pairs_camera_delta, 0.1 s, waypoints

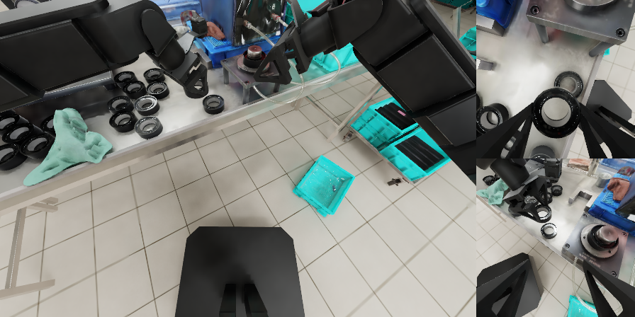R 63 -209 338, -68 5 73, 43 -78 45, 85. L -117 -202 414, 26 19 95, 74 59 -32, 67. Base. Camera 343, 2 -49 -87

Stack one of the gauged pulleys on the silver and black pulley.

R: position x=+1 y=+0 z=+1 rotation rx=+0.0 ry=-0.4 rz=-0.1 grip=+1 | L: position x=+7 y=+9 z=-7 rotation rx=+0.2 ry=+0.4 rz=+0.6 grip=-11 | base forward=+0 left=+0 turn_left=+0.0
